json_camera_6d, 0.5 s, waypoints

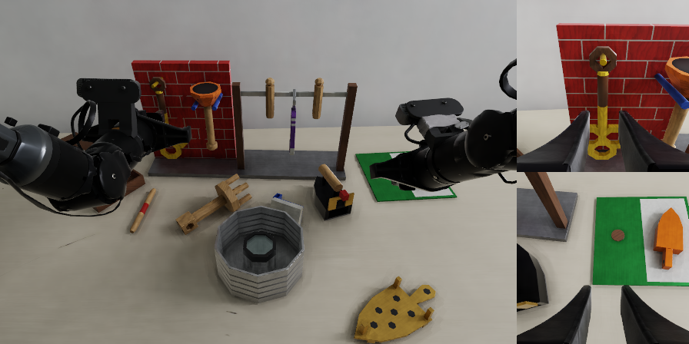R 240 7 572, -6 18 98, 100 -3 6, 24. L -180 -92 590, 6 -47 88, 100 2 -5, 23. Camera 452, -2 -78 -62
{"right": {"position": [0.240, 0.007, 0.572], "rotation": [-0.038, -0.984, 0.174, 0.998, -0.027, 0.063], "gripper": 0.024}, "left": {"position": [-0.180, -0.092, 0.590], "rotation": [-0.004, -0.884, -0.468, 0.998, 0.023, -0.052], "gripper": 0.023}}

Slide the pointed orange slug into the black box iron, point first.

{"right": {"position": [0.312, 0.020, 0.602], "rotation": [0.063, -0.998, 0.009, 0.992, 0.061, -0.111], "gripper": 0.024}, "left": {"position": [-0.180, -0.091, 0.590], "rotation": [-0.004, -0.884, -0.468, 0.998, 0.024, -0.052], "gripper": 0.024}}
